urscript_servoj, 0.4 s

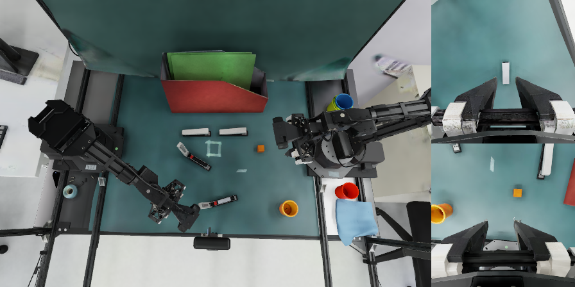R joints 9 -36 41 -1 70 1, -29 -241 204, -3 26 -97, 99 14 1, 41. L joints -34 15 22 0 54 -1, -207 156 44, 1 2 -100, -84 55 1, 29. Camera -268 -2 975, 30 -1 -95, 2 -100 1
servoj([0.1598, -0.6250, 0.7182, -0.0213, 1.2190, 0.0186]) # right
rq_move(97) # right
servoj([-0.5914, 0.2538, 0.3781, 0.0072, 0.9507, -0.0219]) # left
rq_move(144) # left

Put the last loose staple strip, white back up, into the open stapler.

rq_move(92) # right
servoj([-0.5920, 0.2698, 0.3843, 0.0102, 0.9211, -0.0243]) # left
rq_move(148) # left
